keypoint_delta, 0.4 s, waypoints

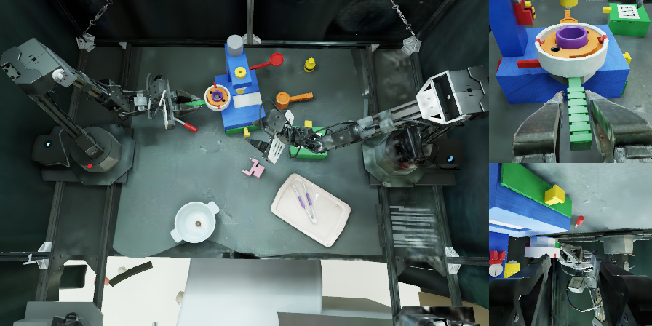R 31 864 341, -79 50 36, -40 2 -92, 47. L -138 894 446, 95 25 18, 19 0 -98, 16. Camera 983, 1 96 27, 100 -1 0

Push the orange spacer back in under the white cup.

R504476564495504489507510495 L513501503497498514503498483
